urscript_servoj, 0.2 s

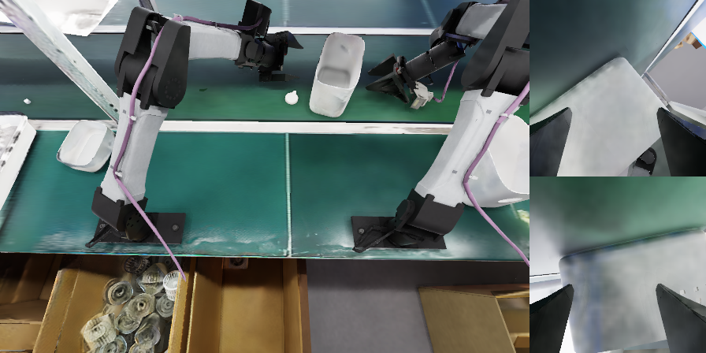R joints -18 139 110 -72 -39 91, 450 -313 55, 5 64 -77, -93 31 20, 79. L joints -29 144 109 -7 21 -109, 513 -81 62, 43 -65 -62, 77 -9 63, 81. Camera -87 2 567, 38 1 -92, 2 -100 -1
servoj([-0.3063, 2.4257, 1.9209, -1.2489, -0.6722, 1.5885]) # right
rq_move(24) # right
servoj([-0.5057, 2.5063, 1.8984, -0.1285, 0.3721, -1.8961]) # left
rq_move(17) # left

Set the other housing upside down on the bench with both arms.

servoj([-0.3168, 2.4161, 1.9265, -1.2541, -0.7077, 1.5778]) # right
rq_move(21) # right
rq_move(19) # left
